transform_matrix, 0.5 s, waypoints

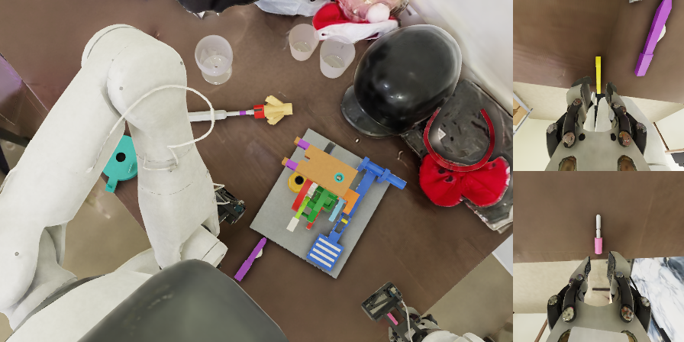R 332 -263 49, 4 26 -96, 99 -14 0, 30. L 164 109 49, 0 0 -100, 9 -100 0, 23. Camera 203 -3 1264, 13 12 -98, 69 -72 0
right matrix: 0.136 0.990 0.041 0.332 0.955 -0.142 0.262 -0.263 0.265 0.003 -0.964 0.049; gripper: 0.030
left matrix: 0.996 0.092 -0.002 0.164 0.092 -0.996 0.005 0.109 -0.001 -0.005 -1.000 0.049; gripper: 0.023

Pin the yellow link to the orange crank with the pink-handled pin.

right matrix: 0.154 0.988 0.035 0.331 0.953 -0.157 0.258 -0.260 0.261 -0.006 -0.965 0.022
left matrix: 0.996 0.092 -0.001 0.164 0.092 -0.996 0.006 0.109 -0.001 -0.007 -1.000 0.049; gripper: 0.024
